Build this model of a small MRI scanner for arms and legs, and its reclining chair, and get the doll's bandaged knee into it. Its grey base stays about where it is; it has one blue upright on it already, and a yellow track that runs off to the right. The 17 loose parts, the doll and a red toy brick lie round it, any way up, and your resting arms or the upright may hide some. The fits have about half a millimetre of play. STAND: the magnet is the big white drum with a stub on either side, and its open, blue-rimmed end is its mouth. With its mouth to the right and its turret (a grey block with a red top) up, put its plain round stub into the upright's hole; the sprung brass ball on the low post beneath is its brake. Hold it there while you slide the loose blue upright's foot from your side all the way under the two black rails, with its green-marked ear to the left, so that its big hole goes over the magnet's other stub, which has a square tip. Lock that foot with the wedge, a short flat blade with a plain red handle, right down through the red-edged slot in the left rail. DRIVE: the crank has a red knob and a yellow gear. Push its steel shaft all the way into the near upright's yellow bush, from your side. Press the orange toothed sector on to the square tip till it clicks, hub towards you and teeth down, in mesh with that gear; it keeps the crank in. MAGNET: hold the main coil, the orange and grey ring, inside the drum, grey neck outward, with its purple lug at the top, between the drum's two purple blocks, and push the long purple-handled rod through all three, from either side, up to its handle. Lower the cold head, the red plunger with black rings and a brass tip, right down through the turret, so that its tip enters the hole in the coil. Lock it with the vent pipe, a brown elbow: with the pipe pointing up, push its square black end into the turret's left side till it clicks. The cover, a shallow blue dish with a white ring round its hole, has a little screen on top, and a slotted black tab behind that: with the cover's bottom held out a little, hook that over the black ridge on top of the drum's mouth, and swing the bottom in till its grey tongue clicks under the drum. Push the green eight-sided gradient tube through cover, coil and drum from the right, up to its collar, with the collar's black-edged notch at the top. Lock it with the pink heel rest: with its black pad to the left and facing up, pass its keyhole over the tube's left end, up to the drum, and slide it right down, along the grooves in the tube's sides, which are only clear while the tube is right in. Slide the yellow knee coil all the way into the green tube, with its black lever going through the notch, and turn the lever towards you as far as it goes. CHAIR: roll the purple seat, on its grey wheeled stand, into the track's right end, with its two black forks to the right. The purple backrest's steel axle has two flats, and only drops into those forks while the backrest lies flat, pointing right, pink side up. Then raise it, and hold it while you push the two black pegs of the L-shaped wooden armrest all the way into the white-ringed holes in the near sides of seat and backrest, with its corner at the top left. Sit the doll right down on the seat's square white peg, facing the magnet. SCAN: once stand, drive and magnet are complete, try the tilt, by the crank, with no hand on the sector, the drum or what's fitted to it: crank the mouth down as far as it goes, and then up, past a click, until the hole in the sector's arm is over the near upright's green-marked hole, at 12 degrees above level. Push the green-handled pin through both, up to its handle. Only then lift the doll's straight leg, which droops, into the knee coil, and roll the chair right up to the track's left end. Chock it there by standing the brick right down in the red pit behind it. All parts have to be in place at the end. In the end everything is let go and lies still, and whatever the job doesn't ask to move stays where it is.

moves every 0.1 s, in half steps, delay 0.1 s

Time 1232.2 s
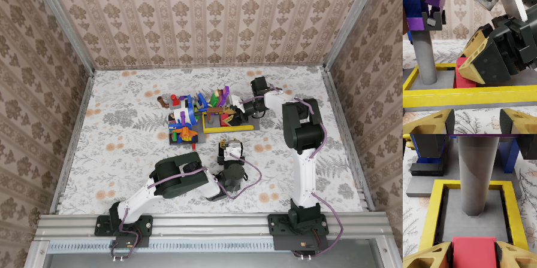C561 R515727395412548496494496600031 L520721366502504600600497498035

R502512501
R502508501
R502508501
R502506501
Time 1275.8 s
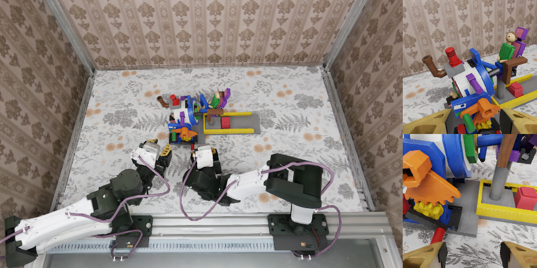C561 R496713353489527596599490514041 L464678341538509592592508462035

R521416508504466491500 L510550487505498527500
R519422507503464488500 L512544488504498524500
R520422505503462488500 L508528493503498517500
R523426502503462484500 L504514497504498511500
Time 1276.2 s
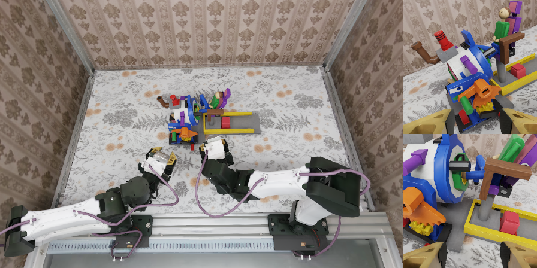C561 R503699354479525595596488524041 L466687339537512592590521461035

R524434500502462481500 L501502498502498505500
R521442497501462479500
R516454494501464479500 L502502496
R510462494500466480500 L504502497
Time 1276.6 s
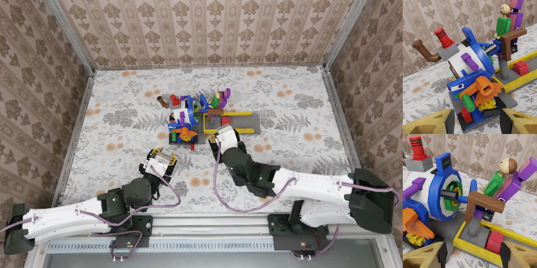C561 R510686355469523592592483535041 L466688339536512593590522462035

R503466495499468484500 L504502497
R493474497499474488500 L503502499
R488466497501476494500
R486456498503478499500
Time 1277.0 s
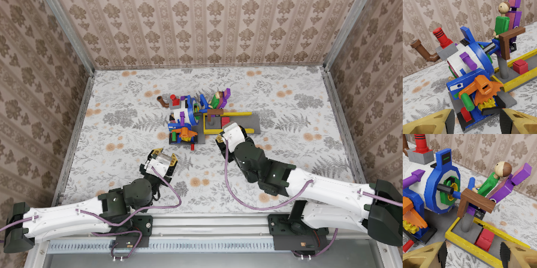C561 R514684354464528589587475543041 L466688338536513592589524462035

R489446499505480503500
R491440500506482505500
R488442501506482505500
R488444501506482505500
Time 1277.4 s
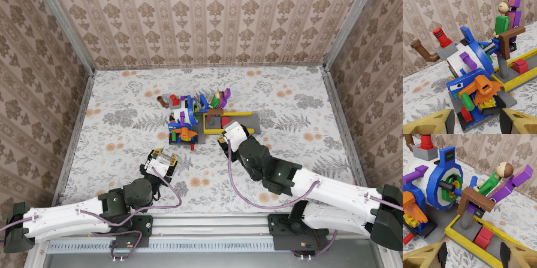C561 R516682354461530587584473548041 L466688338536513592589524462035

R488444501506482505500
R488446501506484505500
R485448499507486508500
R482452500507488508500
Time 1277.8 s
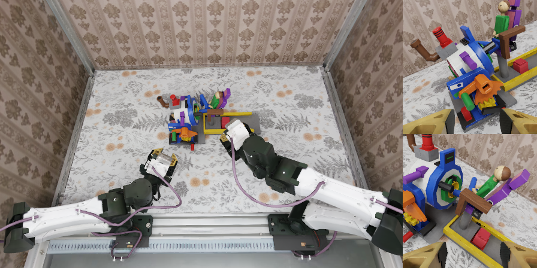C561 R517681354459531585582472550041 L466688338536513592589524462035

R482456500506488510500
R481454502506490510500
R481454502508490511500
R486458502506492510500
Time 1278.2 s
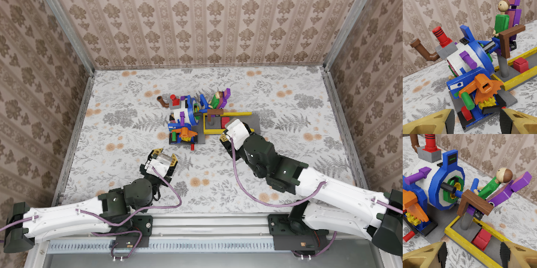C561 R516679354457531585581472552041 L466688338536513592589525462035

R490474502506494507500
R495482502504496506500
R495486502504498506500
R497488501
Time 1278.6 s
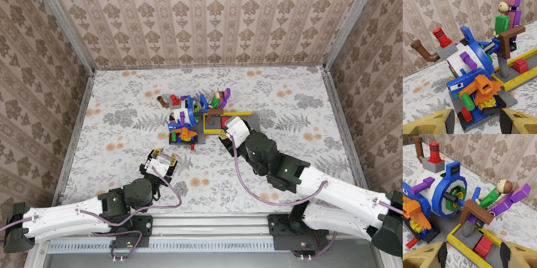C561 R515676354454529584580472553041 L466688338536513592589524462035

R497490501
R500494500
hold
hold
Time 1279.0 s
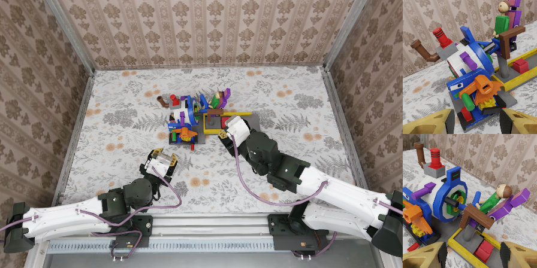C561 R515675354453527584580473553041 L466688338536513592589524462035

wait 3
L499500515494494495495
L499500530486490491495
L502524547477484487495
L506552554469482481495
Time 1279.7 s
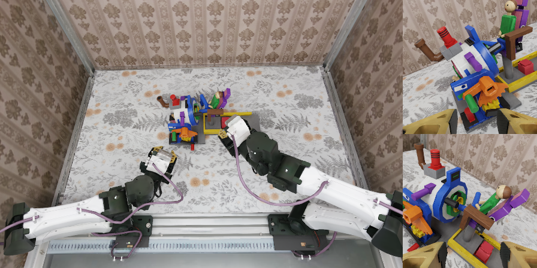C561 R515675354453527584580473553041 L465687342531515594591523466031

L510556540474490481495
L514556531477492474495
L516542527483492470495
L514540527486492469495
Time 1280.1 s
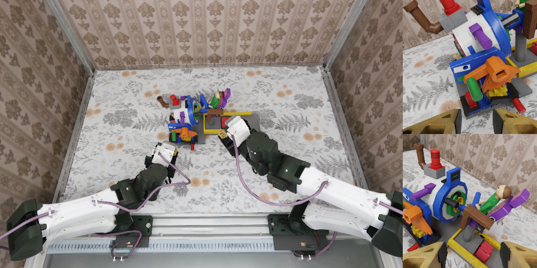C561 R515675354453527584580473553041 L465698349522529593594518472024

L510540525487492472495
L508522515492496474495
L506516510496496476495
L506520507498496481495
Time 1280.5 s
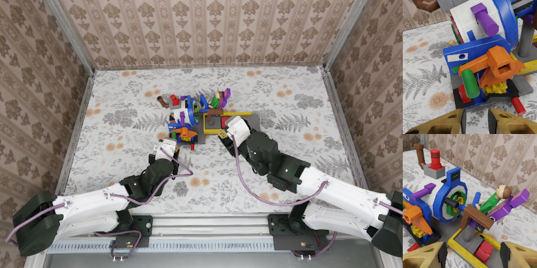C561 R515675354453527584580473553041 L467703352520534592597509476017

L501528507496496485495
L497528505495496487495
L496526505497496488495
L496530505496498489495
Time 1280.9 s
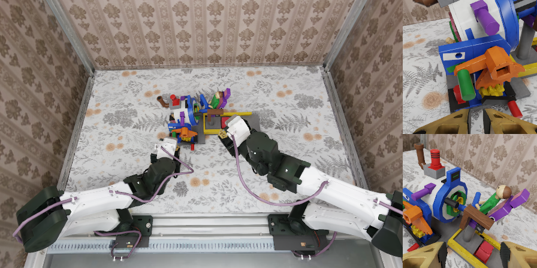C561 R515675354453527584580473553041 L468705354520534592597505478009

L495534502495498491495
L493530501495498491500
L494524499498498490500
L492518498497498492500
